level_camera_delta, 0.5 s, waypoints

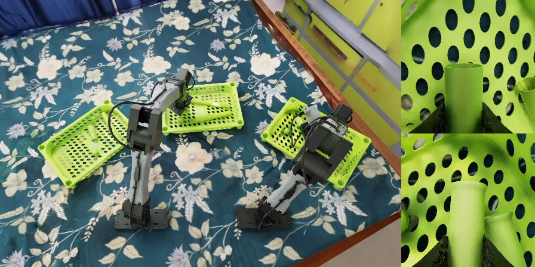R 426 906 521, -11 82 56, 94 -10 34, 26. L -111 930 645, -2 97 26, 63 -19 75, 26. Camera 966, -2 88 48, 100 2 0

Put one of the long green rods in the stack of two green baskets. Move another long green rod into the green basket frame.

R493512494501499504474 L490509510504498504474
